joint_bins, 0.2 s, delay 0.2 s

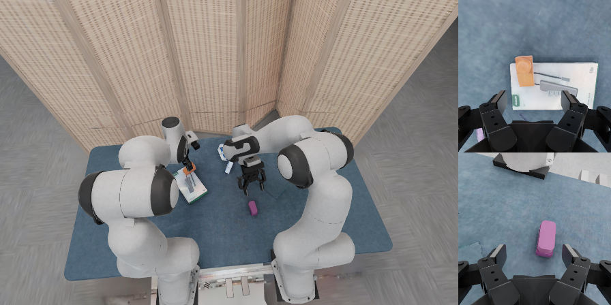R joints -3 22 24 -128 -4 104 139, 318 -112 88, -67 -18 -72, -33 94 7, 72. L joints 3 1 -6 -144 0 146 9, 463 220 140, 1 0 -100, -84 -53 0, 70. Camera -147 21 1190, 53 -2 -85, -6 -100 -1

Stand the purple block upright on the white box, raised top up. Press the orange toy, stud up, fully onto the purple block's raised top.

129 133 127 131 130 128 133 216 128 132 128 131 129 129 124 210
